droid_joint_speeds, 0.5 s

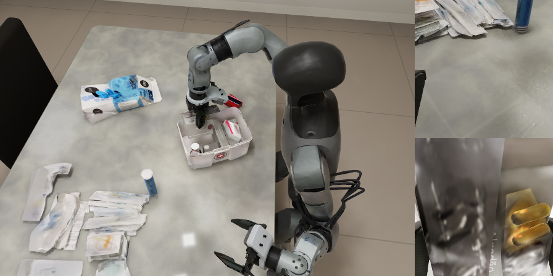R joints -136 -36 126 30 -30 -69 8, 304 -67 152, 5 6 -100, -44 90 3, 55. L joints 11 19 78 -42 -22 49 -82, 158 287 172, 91 -32 -27, -33 -94 -2, 82. Camera 162 513 908, 10 -56 -82, -98 -18 0

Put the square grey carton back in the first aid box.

[0.13, 0.08, 0.02, -0.01, -0.02, 0.14, 0.04, 0.41, 0.00, 0.00, 0.00, 0.00, 0.00, 0.00, 0.00, 0.00]
